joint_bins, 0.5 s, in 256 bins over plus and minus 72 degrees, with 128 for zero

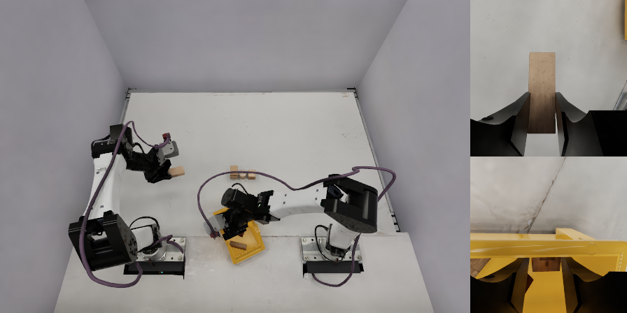R joints 72 97 46 -6 -19 -38, 74 51 27, -18 58 -79, 88 46 14, 38. L joints 12 69 58 -68 45 79, 226 260 168, 26 -65 -71, -92 -38 1, 30. Camera -169 29 963, 50 0 -87, 0 -100 0

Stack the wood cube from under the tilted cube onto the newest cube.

126 130 132 122 123 128 105 128 128 128 128 128 128 0
